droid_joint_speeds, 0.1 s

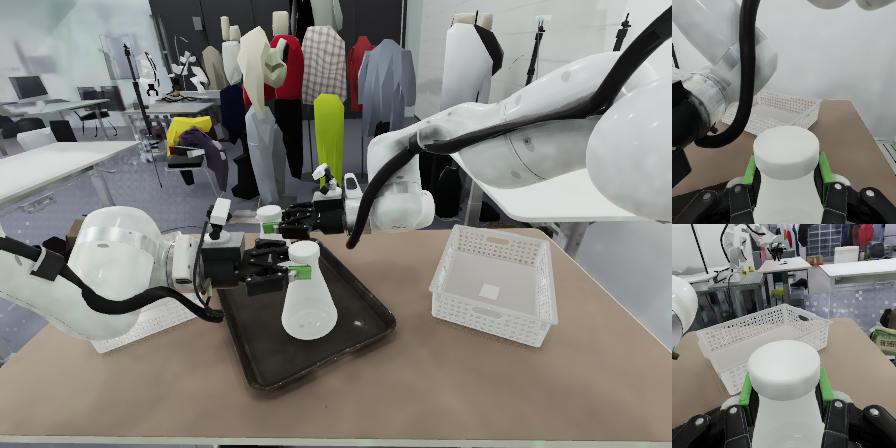R joints 10 43 24 -87 92 125 -128, 623 137 157, 1 100 -7, 100 -1 -2, 48. L joints -24 4 7 -140 -109 107 148, 463 40 159, 13 -99 -6, -99 -13 2, 48. Camera -7 -37 487, 88 4 -47, 3 -100 -4

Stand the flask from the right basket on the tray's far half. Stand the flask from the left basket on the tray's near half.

[0.02, 0.10, 0.00, 0.12, -0.09, -0.06, -0.03, 0.91, 0.00, 0.09, 0.00, 0.03, 0.01, -0.07, 0.12, 0.91]
